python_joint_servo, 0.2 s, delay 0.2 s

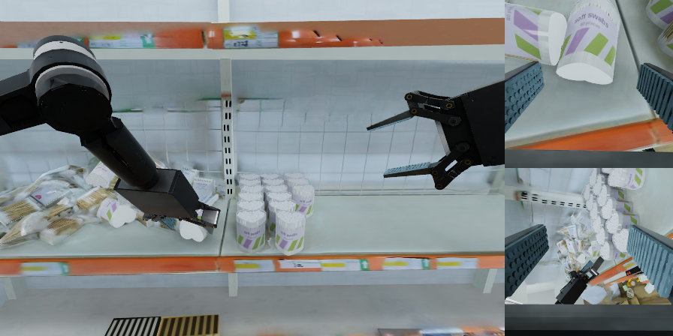R joints 54 11 -109 122 69 85, 469 -210 230, 68 61 -41, -23 -36 -91, 70. L joints -41 61 -89 85 -85 129, 552 128 40, 63 -12 -77, -19 -98 0, 81. Torso joints 54. Base. Camera 93 0 318, 95 -1 -30, -1 -100 0
right.servo_j([0.947, 0.189, -1.901, 2.136, 1.207, 1.489])
right.gripper.move(0.070)
left.servo_j([-0.716, 1.069, -1.547, 1.488, -1.482, 2.245])
left.gripper.move(0.081)
torso.move(0.054)
base.move(0.000, 0.000, 0.000)

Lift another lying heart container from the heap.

right.gripper.move(0.073)
left.servo_j([-0.694, 1.070, -1.546, 1.508, -1.471, 2.245])
left.gripper.move(0.082)
